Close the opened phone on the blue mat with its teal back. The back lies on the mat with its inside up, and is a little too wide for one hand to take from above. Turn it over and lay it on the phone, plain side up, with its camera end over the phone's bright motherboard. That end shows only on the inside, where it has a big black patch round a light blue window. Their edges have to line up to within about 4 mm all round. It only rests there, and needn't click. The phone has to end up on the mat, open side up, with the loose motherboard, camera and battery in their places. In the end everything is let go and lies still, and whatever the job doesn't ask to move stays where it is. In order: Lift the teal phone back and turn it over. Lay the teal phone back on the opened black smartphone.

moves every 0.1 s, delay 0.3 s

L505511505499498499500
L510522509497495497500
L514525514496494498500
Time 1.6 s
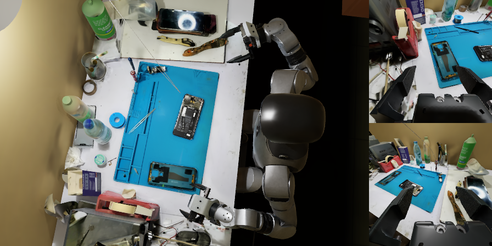C578 R531752364407528475475504597083e599755343 L499775247427560532538497592083e574757227

L515523518496494500500
L517519522497492501500
L518515525498491502500
L519509528500490504500e526495520
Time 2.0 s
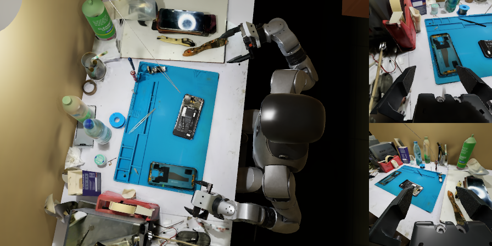C578 R531752364407528475475504597083e599755343 L503783250427564526531498595083e578758231

L519506529501489505500e527491520
L511500523502493505500
L504498514501498503500
L500497506
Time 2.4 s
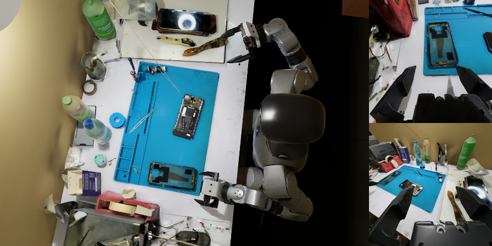C578 R531752364407528475475504597083e599755343 L510790257425564514518501598083e587758238

L501498504
L501498504
L501498504
L500498503
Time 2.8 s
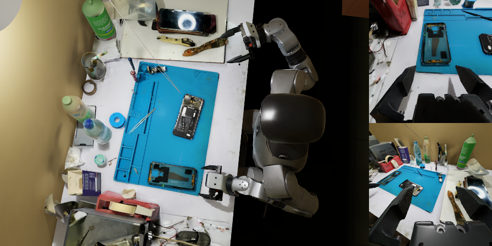C578 R531752364407528475475504597083e599755343 L512790260422562511514501599083e591757241

L500499501
hold
hold
hold
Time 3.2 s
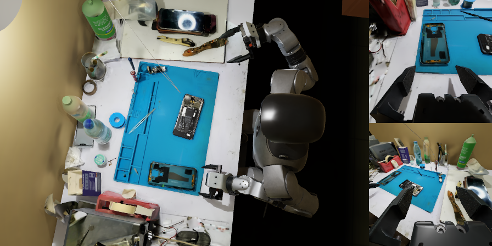C578 R531752364407528475475504597083e599755343 L512790261422562511515500599083e591757241

hold
L500507500
L499515500
L497518500
L495517501501500499500
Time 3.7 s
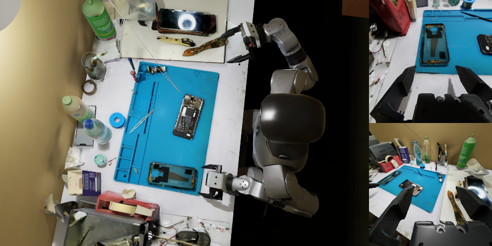C578 R531752364407528475475504597083e599755343 L512790261422561511515500599083e590757241

L492510501
L491507501
L490503501
L491504502
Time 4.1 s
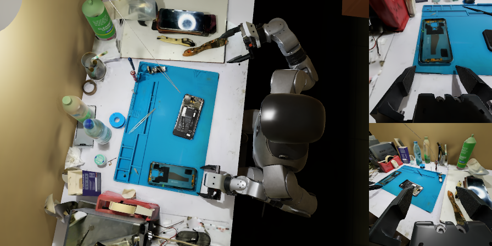C578 R531752364407528475475504597083e599755343 L511795261422561512515500599083e589758241

L491503502
L492503502
L494503501
L494503502
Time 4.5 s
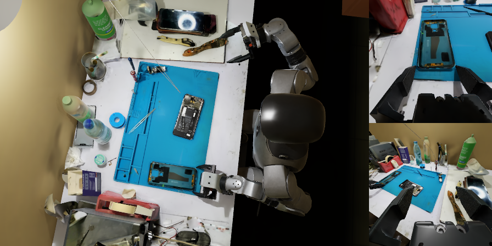C578 R531752364407528475475504597083e599755343 L507795262422561512515501599083e586760242

L493503503
L493502502
L496503501
L499502501
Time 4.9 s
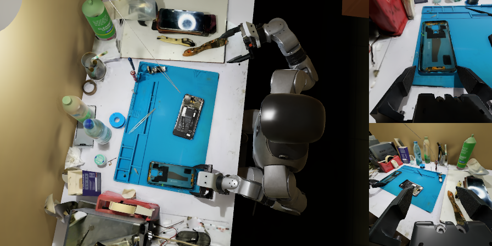C578 R531752364407528475475504597083e599755343 L504796262422561511515501599083e583762242

hold
hold
hold
L500501501501500500486
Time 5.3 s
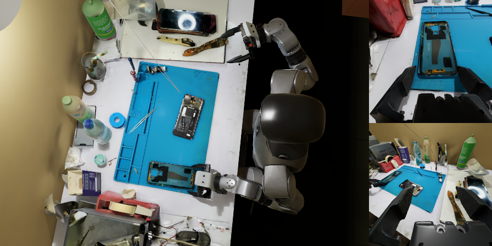C578 R531752364407528475475504597083e599755343 L503796262422562511515501599083e581763243

L500501501501501500486
L500501500501501500488
L500501500501500500488
L500501500500500500488
hold
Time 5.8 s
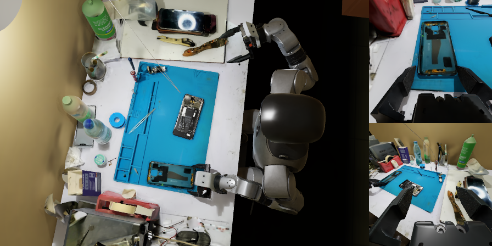C578 R531752364407528475475504597083e599755343 L503796262422562512515500599082e582763243

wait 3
R489499490499494501500 L498494500499501501490
R478498480498487502500 L495487500499501502490
R467497463498478503500 L485470498493503510490
R463497452498472502500 L476455497489505517490
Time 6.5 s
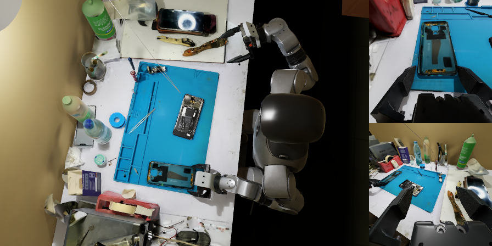C578 R531752364408528474474504596083e598755344 L503796262422561512515499599082e581763243

R467498447500471501500 L470445489480505524490
R474500448501472499500 L469442484476503528490
R484501454502475498500 L473443479473501530490
R489502458503477498500 L475442478472500531490
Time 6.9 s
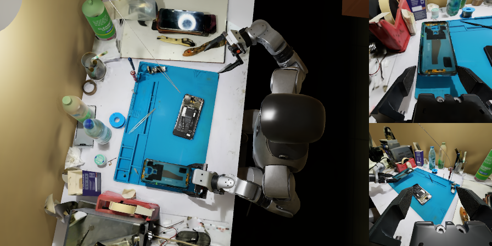C578 R519749351417523449448503585083e590756350 L497786262416553511519510598082e578763240

R495503464503480497500 L479442478471499530490
R498503467503481497500e484492512 L482441479470498530490
R501504472504483497500e487491512 L488443481470497529490
R502503474503484498500 L492443483469496530490
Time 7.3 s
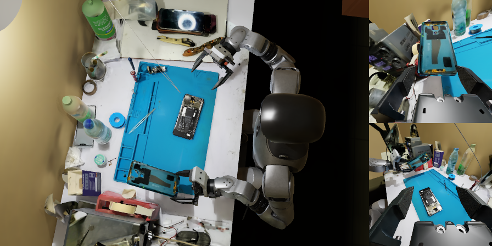C578 R513749335436525427425501566083e580756356 L488768255403525501513546588082e572761232

R503501477503486498500 L496444487470497530490
R504502479503487498500 L499444490469498530490
R505503481503487497500 L504446496469499530490
R506503482503487498500 L507446500469499530490
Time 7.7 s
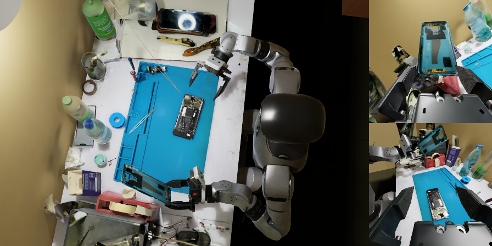C578 R513751326453532418414501550083e575753360 L484751249400492496491575566082e567757225

R506503485504489498500 L511451505469500530490
R506504487504490498500 L513454509468501530490
R506504488504490498500e492490508 L516460514468502530490
R506504489504490498500e492489508 L519464518467504529490
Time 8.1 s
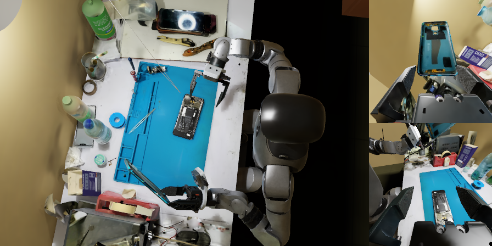C578 R515752319467536413407502537083e571751362 L485735248408461504465587536082e565751219

R506503490503491498500 L521470521467506529490
R505502490502492498500 L523475524467507528490
R505503491502493499500 L524483526468508527490
R505503492502493499500 L526489527468510527490
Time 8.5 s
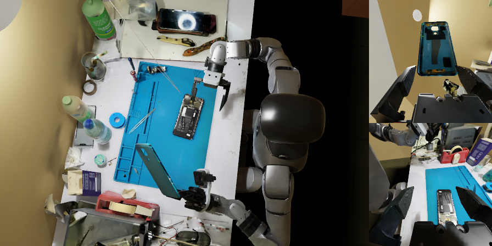C578 R518754316479542412403504525083e568749364 L490723253425440527439579506082e562744215

R505503493503494499500 L527497526467512526490
R504503494503494499500 L527502526467513525490
R504504495503495499500e495492505 L527509524467515523490
R503504495503495500500e496492505 L527514521467516522490
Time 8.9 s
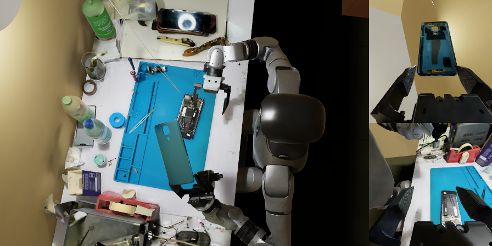C578 R520755312487544411402507517083e566748364 L498719263448438559419557488082e560736212

R502503495501496500500 L527521517467517521490
R502501493500497500500 L527524513468518520490
R501501495 L524526508470518517490
R500501495500498501500 L521527503472517515490
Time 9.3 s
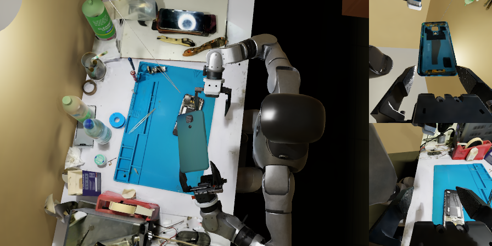C578 R522758311494548413401508511083e565746365 L508724271475458587406531488082e558728210

R499500496 L515521500478514512490
R498500497 L511517498482511510490
R497499499 L505508498489506507490
R497498499 L500502498495503505490
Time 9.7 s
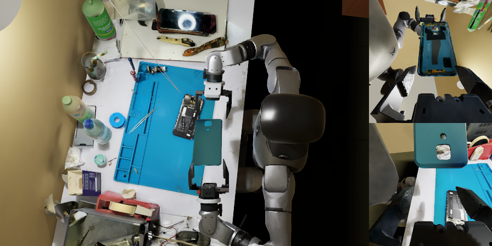C578 R523759309497548412401510509083e564746365 L517734274500488599401513502082e555721210

R497497500 L497497499499501504490
R497497500 L497497499499500503490
R497498500 L498499499
R498498500 L497497499499500503490
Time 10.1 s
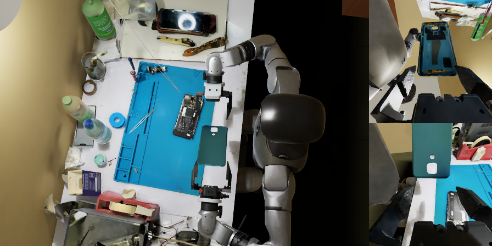C578 R523759308498548412401510508083e564746365 L520738273508499600401509508082e554718211

L496495500500500504490
L498498500
hold
hold
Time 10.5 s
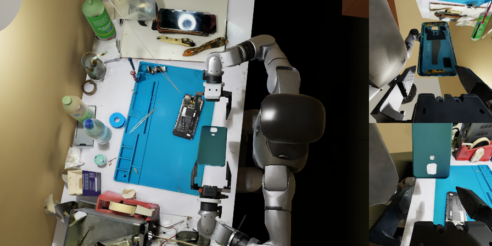C578 R523759308497548412401509508083e564746365 L519737273509500600401507508082e554718211

hold
hold
hold
R501504494
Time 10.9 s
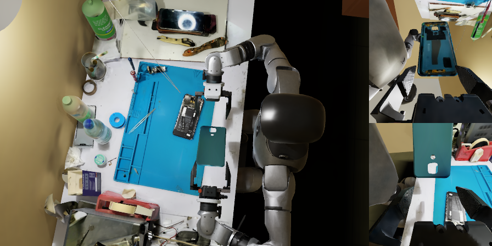C578 R523759308497548412401509508083e564746365 L519737273508501600401507508082e554718211

R502507488501501500500
R503506485
R503503485
R501500488501500498500
R501498489
R501496491
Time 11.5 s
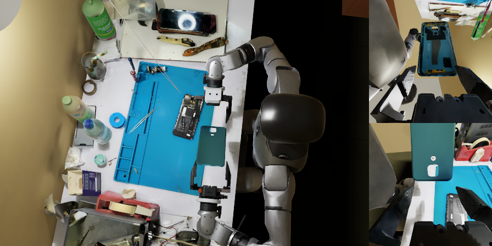C578 R523760305496548413401508509083e563748364 L519737273508501600401507508082e554718211

R503495490
R502494490
R502494489
R502497492
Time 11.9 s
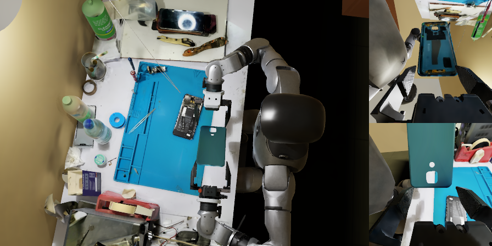C578 R522759302495550413401508510083e559748363 L519737273508501600401507508082e554718211

R503500496
R502501498
R502500499
R502500499
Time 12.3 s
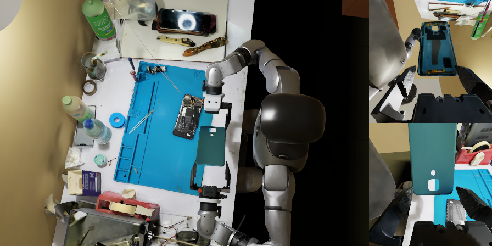C578 R522757299495550413401508510083e556748362 L519737273508501600401506508082e554718211

R502500499
hold
hold
hold
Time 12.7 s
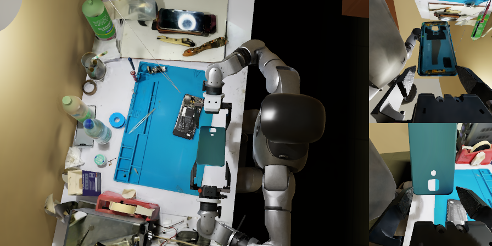C578 R522757299496550413401509510083e556748362 L519737273508501600401506508082e554718211

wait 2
R500500500500500500485
R500500500500500500485
R500500500500500500489
R500500500500500500489
R500500500500500500489
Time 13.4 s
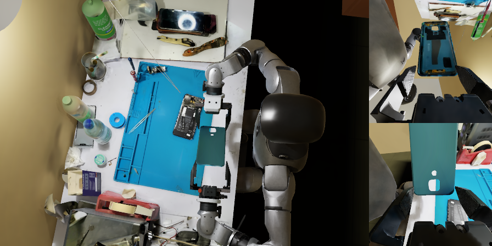C578 R522757299496549413401509510080e556748362 L519737273508501600401506508082e554718211

hold
hold
hold
hold
L500500500500500500514
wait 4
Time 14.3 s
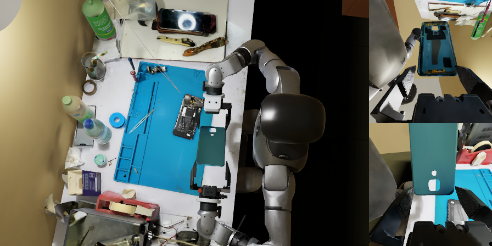C578 R522757299496549413401509510080e556748362 L519737273508501600401506508082e554718211

L499496494
L498492489
L497491483
L495489480501500503500
R496508504504500500490 L491501474500497503500
R492515507507500500490 L487512469500493502500
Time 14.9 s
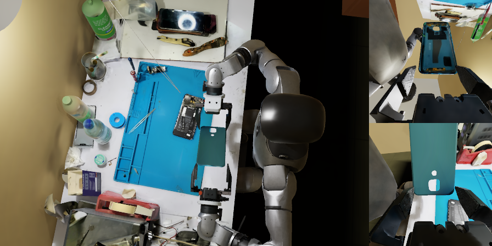C578 R522757299497549413401510509080e556748362 L520737271509501600401509509083e554716211

R483531518517501499490 L469520463498482502500
R478542526524502498490 L453526457497471500500
R473548537531505497490 L445526452496465499500
R472548542533507496490 L444526449496464497500
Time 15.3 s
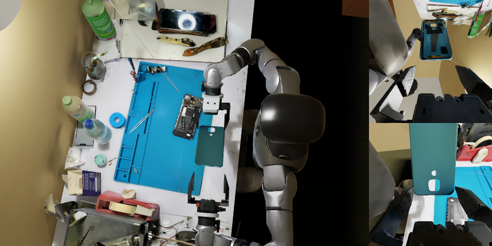C578 R521760300497554416401510510080e555747362 L516737262504500600400504504083e556718210

R473541544532510497490 L456523453496470496500
R474538544530512498490 L466520456497476496500
R480531535523510500490 L483517467497486495500
R484528526517508501490 L493514476498492496500
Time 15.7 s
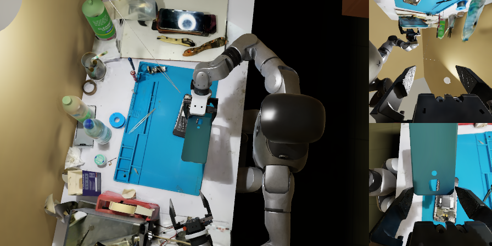C578 R511775311495580440402507518080e549742363 L497743247466502594406503466083e555725210

R491517514509504501490 L500510487498497496500
R493506507504502502490 L500506494
R495499504 L500503498
R495498502 L500501499
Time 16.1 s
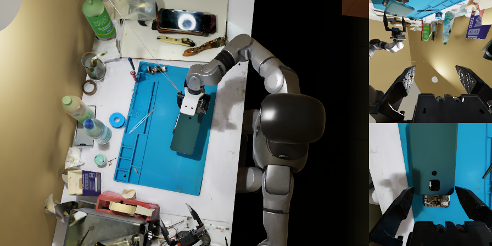C578 R506786322492592462404504529079e545740362 L491748237451505587413506451083e554728211

R496498502 L500502499
R496498502 L500502499
R497498502
R497498502
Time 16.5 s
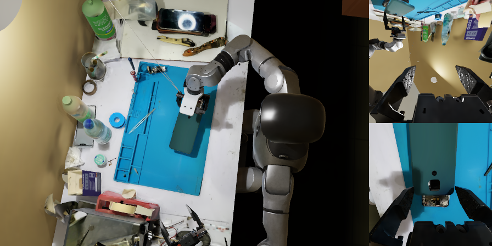C578 R506787323492593464405503530079e545740361 L491749236450506587414507450083e554729211

R498499501
hold
hold
hold
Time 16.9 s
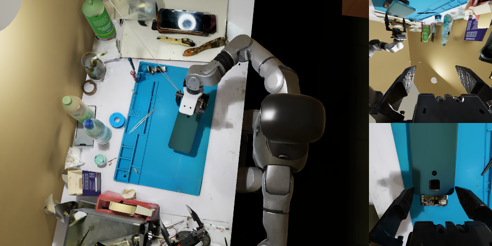C578 R505787323490593464405501530079e545740362 L491749236451506587414507450083e554729211

hold
R503501510
R506502519
R508503523
R508504519
R505503511
R504504508
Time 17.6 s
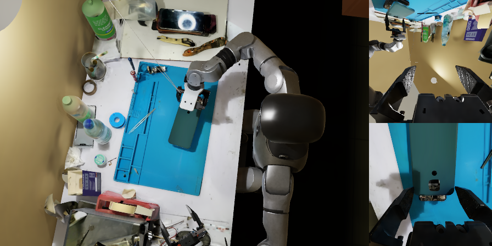C578 R506788328489593466405500531079e548739363 L491749236451507587414507450083e554729211

R504506508
R506507509
R504504505
R502505502499501499490
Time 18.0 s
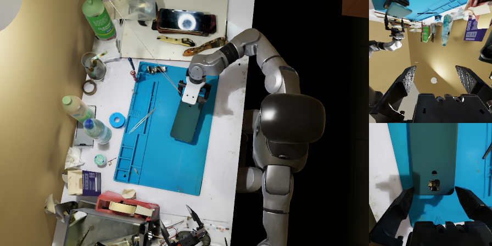C578 R507789334488593466405499530079e552738366 L491749236451507587414507450083e554729211

R502506500
R503508501
R503508500
R503508499
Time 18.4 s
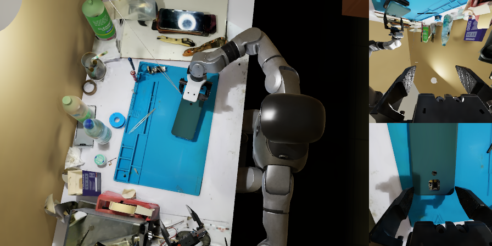C578 R508790336489593466405500530079e553738366 L491749236451507587414507450083e554729211

R503509498
R503507499
R503505499
R503503500
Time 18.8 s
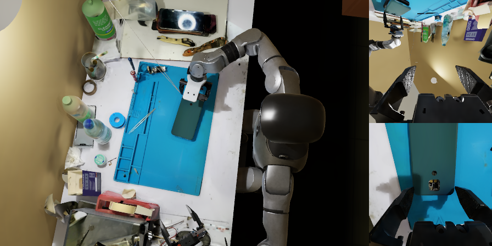C578 R508792336489593465405500531079e554739366 L491749236451507587414507450083e554729211

R503503499
R503503499
R503503500
R502502499
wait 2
